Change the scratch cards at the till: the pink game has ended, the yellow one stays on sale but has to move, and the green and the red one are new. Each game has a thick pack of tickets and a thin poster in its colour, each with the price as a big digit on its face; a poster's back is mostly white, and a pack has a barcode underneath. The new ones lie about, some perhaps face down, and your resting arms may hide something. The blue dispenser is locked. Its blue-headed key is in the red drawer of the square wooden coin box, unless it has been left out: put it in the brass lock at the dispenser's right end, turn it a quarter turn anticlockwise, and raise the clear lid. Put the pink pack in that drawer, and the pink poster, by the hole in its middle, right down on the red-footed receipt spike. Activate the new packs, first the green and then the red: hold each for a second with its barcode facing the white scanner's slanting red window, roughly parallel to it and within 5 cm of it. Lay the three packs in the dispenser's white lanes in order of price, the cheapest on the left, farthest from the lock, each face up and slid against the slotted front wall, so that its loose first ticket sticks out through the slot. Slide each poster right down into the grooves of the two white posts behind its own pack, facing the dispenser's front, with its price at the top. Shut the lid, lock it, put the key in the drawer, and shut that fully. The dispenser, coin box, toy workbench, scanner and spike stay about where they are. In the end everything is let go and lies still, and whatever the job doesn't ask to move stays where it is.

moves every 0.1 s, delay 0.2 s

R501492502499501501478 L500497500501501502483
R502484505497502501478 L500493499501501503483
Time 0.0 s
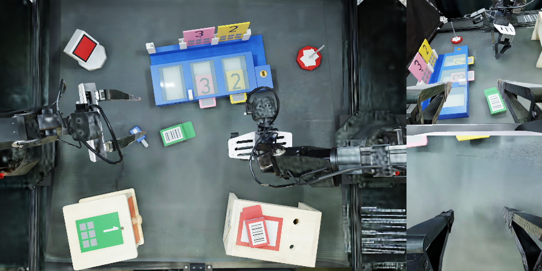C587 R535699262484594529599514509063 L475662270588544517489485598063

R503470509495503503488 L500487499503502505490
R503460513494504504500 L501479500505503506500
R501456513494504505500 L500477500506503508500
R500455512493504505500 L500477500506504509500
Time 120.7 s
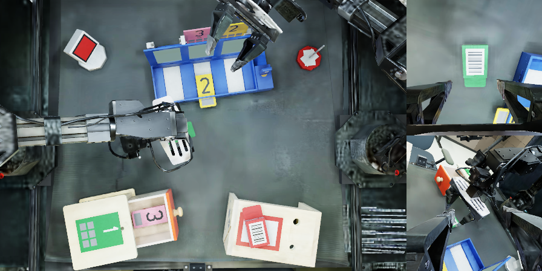C587 R515645293451515414423446534061 L493695263500600500530500405063

R497500495
R498498497
R499498498
R499498499
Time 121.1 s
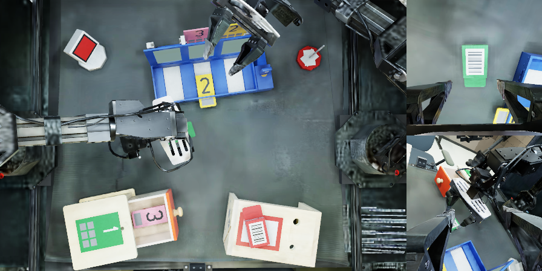C587 R514646292451515414423446535061 L493695263500600500530500405063

R499498499
R499498498
R499499498
hold
hold
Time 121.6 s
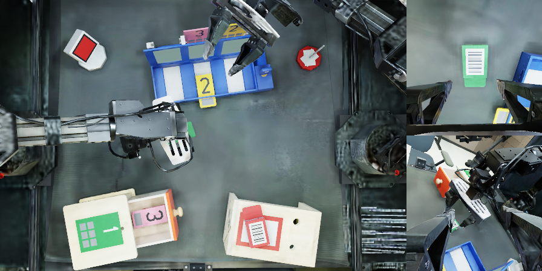C587 R514645291451514414423446535061 L493695263500600500530500405063

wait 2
L501501499500499499500
L500504500
L500510500
L498516499
L497521499
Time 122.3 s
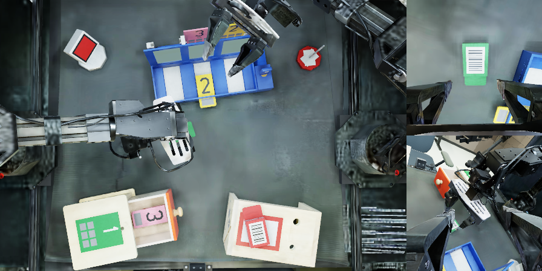C587 R514645291451514414423446535061 L494696263502600500530499405063

L495524499
L495521499
L495519499
L495518499
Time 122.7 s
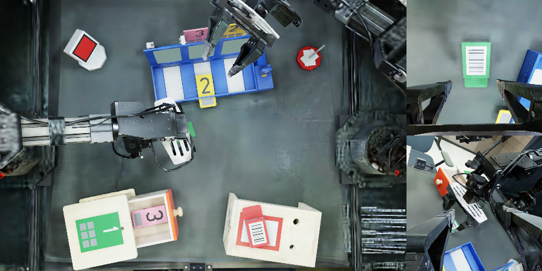C587 R514645291451514414423446535061 L494700263503600500530499405063

L495517499
L495516499
L494516499
L494516499
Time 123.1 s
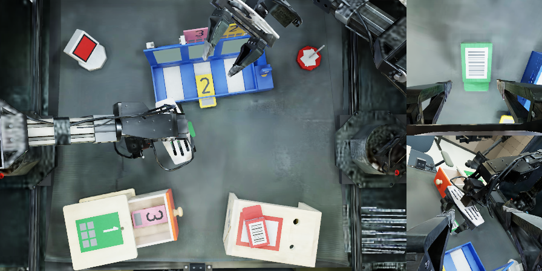C587 R514645291451514414423446535061 L495703263503600500530499405063

L494513499
L494511499
L495509500
L494509499
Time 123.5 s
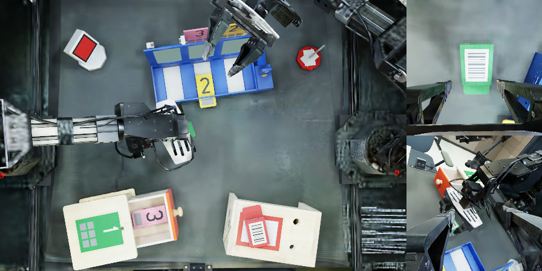C587 R514645291451514414423446535061 L494705263503600500530499405063

L494509499500499502469
L495509500500499502469
L496506499500499502481
L497505499500499502490
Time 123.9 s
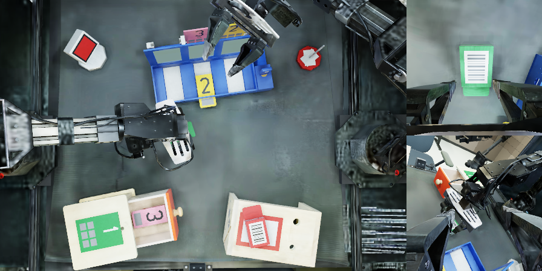C587 R514645291451514414423446535061 L494705263502600500530499405044

L497504499500499501490
L497504499500500501490
L497505499
L497505499
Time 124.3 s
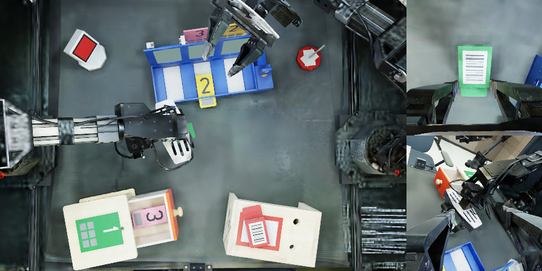C587 R514645291451514414423447535061 L494705263502600500531499405044

L497505499
L497504499
L497504499
L497505499
L497505499
L497504499
R500499503 L497499499
R500499506499500500500 L497495499
R499498505 L498482500501499500490
R499500504 L500471501503499499490
R499501504 L506462503509499494490
R499502504 L512459504513499490490
R499502504 L515460503517500487490
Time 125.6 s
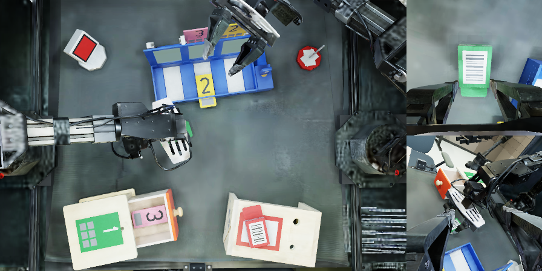C587 R514644291451514414423446535061 L492700265501600504533503406044

R499502504 L514462505518500486490
R499501503 L514464506519500486490
R500501503 L512465506520500487490
R500501502 L512465507520500487490
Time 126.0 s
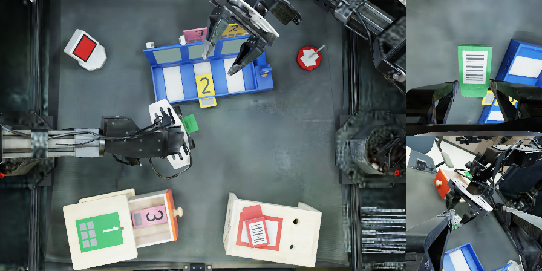C587 R513645292451514414423447535061 L497688268516595528538520410044

L511465506520500487490
L511465507520500487490
L511464507521500487490
L512464506521500487490
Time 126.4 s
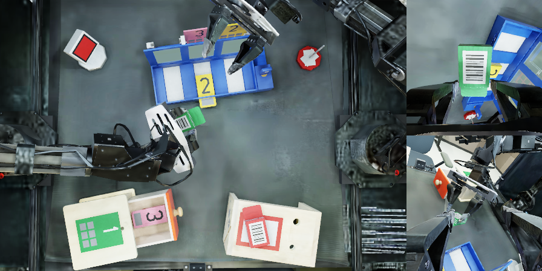C587 R513645292451513414423447535061 L500679270526584547544533416044

L511463506521500487490
L511463506521500487490
L511463507521499487490
L511464507521499488490
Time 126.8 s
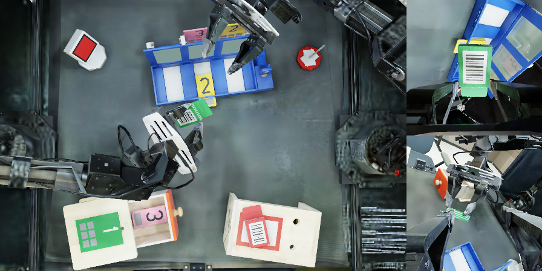C587 R513645292451513414423447535061 L504668273535566566552545427044

L511466506521499488490
L512467505521499488490
L513467505521499488490
L512467504521499489490
